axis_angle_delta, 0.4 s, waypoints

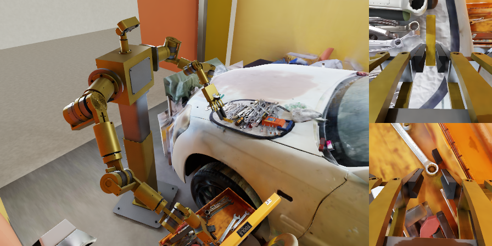R 641 -470 -340, 39 24 -89, 54 -84 0, 33. L 512 160 3, 58 -22 -78, -46 -88 -9, 17. Camera 695 -1069 787, -28 78 -56, 94 34 0

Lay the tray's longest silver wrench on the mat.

right position: 1.0 0.8 -1.0; rotation: 0.33 0.07 -0.94 1.4; gripper: 0.0
left position: 0.0 0.0 0.0; gripper: 0.0
